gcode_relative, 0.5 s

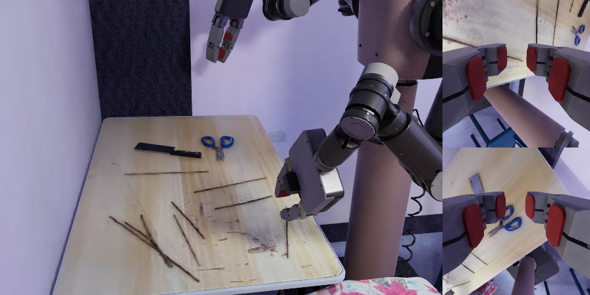R 430 -420 260, 32 -2 -95, -67 -72 -21, 37. L 344 201 64, 8 -67 -74, 8 -74 67, 37. Camera 632 1169 659, -13 -90 -41, -99 14 0

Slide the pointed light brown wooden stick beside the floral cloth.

T1 G91 G1 X0.0 Y0.0 Z0.0 A0.0 B0.0 C0.0 S35.4
T2 G91 G1 X-1.0 Y-0.1 Z-28.6 A0.0 B0.1 C0.1 S35.4
